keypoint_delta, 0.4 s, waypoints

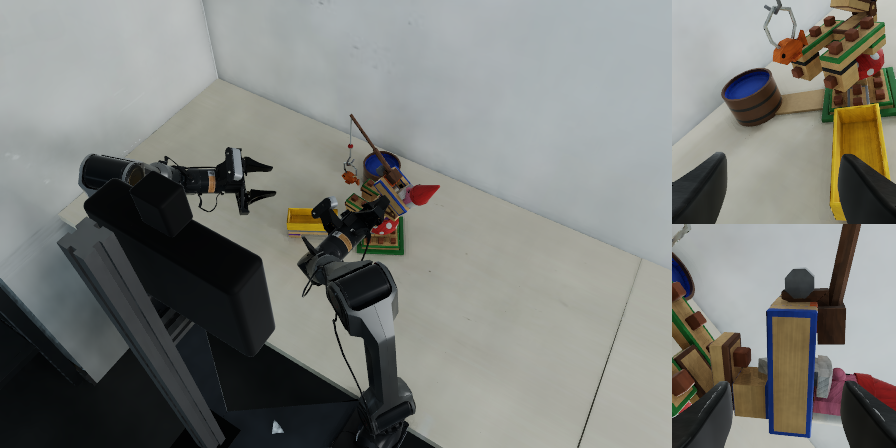R 82 963 789, 58 12 80, 50 -84 -24, 57. L -170 1000 901, 90 32 28, 16 37 -92, 57. Camera 1176, -1 79 61, 100 1 0

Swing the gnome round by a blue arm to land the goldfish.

R500498501496500504500493500 L500500500501501496500498504
